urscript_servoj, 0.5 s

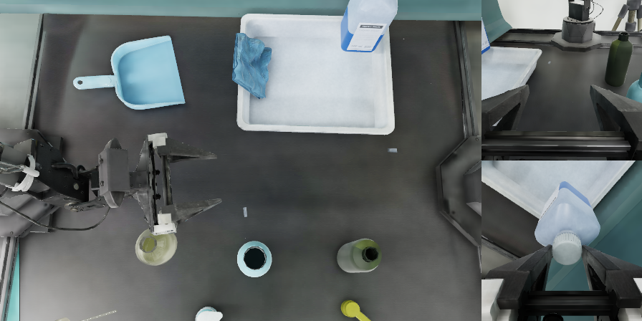R joints -47 6 -6 0 91 -84, 287 -204 237, -1 -1 -100, 81 59 -1, 30. L joints -12 4 61 -23 -64 10, -15 59 150, 14 -99 -7, -99 -14 -1, 65. Camera -160 5 803, 26 1 -97, 2 -100 -1
servoj([-0.8247, 0.1114, -0.1054, 0.0082, 1.5838, -1.4690]) # right
rq_move(137) # right
servoj([-0.2024, 0.0732, 1.0729, -0.3958, -1.1106, 0.1731]) # left
rq_move(0) # left

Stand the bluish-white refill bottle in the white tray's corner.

servoj([-0.8285, 0.1203, 0.0387, 0.0086, 1.4461, -1.4806]) # right
rq_move(197) # right
